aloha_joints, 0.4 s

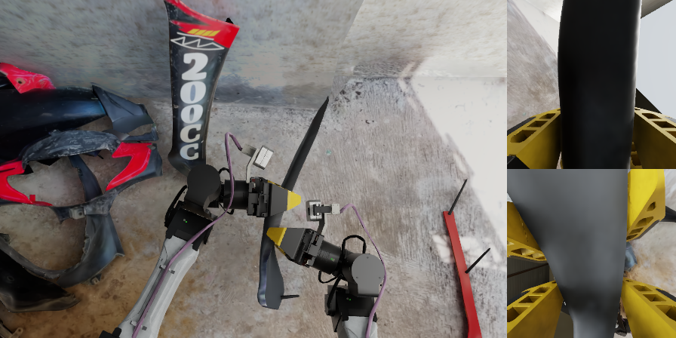R joints -3 92 54 41 -69 89, 397 -94 291, 39 92 2, 7 -1 -100, 67. L joints -23 129 111 15 70 -71, 466 -132 305, -4 -100 -2, -28 0 96, 73. Camera 342 -23 1026, 24 -5 -97, -1 -100 5
[-0.399, 2.253, 1.942, 0.267, 1.216, -1.248, 0.77, -0.051, 1.606, 0.936, 0.720, -1.212, 1.550, 0.71]

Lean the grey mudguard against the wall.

[-0.400, 2.250, 1.929, 0.274, 1.211, -1.247, 0.34, -0.052, 1.612, 0.947, 0.714, -1.205, 1.549, 0.28]
